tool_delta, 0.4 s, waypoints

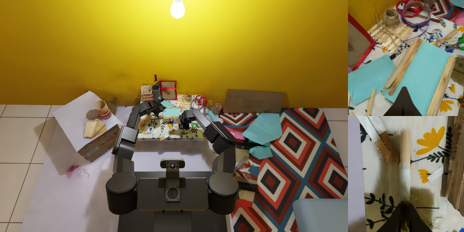R 56 1279 617, -23 97 -1, -3 0 100, 8. L -61 1195 728, 69 62 39, 49 0 -87, 0. Camera 1321, 0 87 49, 100 -1 0

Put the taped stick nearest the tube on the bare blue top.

R500503526490499497495 L500500500501501500500
